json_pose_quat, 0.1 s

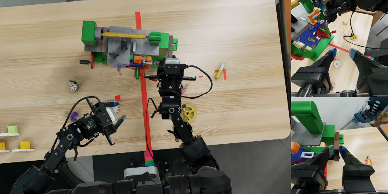R 406 -102 206, 88 -11 -46, -13 -99 -1, 14. L 242 77 234, 36 -75 -55, -92 -39 -7, 37. Camera 175 0 1470, 8 -1 -100, -9 -100 0
{"right": {"position": [0.406, -0.102, 0.206], "rotation": [0.027, 0.854, -0.059, 0.517], "gripper": 0.014}, "left": {"position": [0.242, 0.077, 0.234], "rotation": [0.236, 0.727, -0.499, 0.409], "gripper": 0.037}}

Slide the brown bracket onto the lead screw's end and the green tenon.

{"right": {"position": [0.405, -0.089, 0.207], "rotation": [0.011, 0.855, -0.049, 0.516], "gripper": 0.032}, "left": {"position": [0.241, 0.077, 0.234], "rotation": [0.235, 0.727, -0.499, 0.409], "gripper": 0.038}}
